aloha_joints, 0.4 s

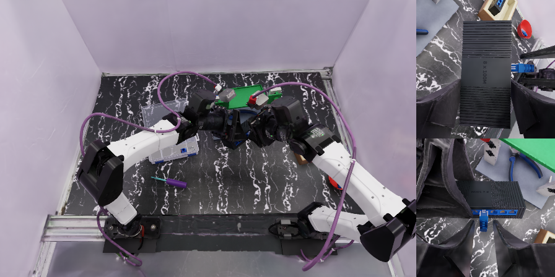R joints 34 63 62 -38 -6 -5, 255 -118 232, 59 51 -63, 66 -75 2, 27. L joints -43 93 71 -10 24 -26, 276 -67 197, 28 -82 -50, -61 -55 57, 67. Camera -186 13 939, 51 2 -86, 1 -100 -2
[-0.751, 1.630, 1.238, -0.183, 0.416, -0.454, 0.77, 0.586, 1.101, 1.087, -0.659, -0.101, -0.086, 0.31]

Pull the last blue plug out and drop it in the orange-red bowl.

[-0.751, 1.630, 1.238, -0.183, 0.416, -0.454, 0.58, 0.596, 1.119, 1.062, -0.629, -0.083, -0.067, 0.30]
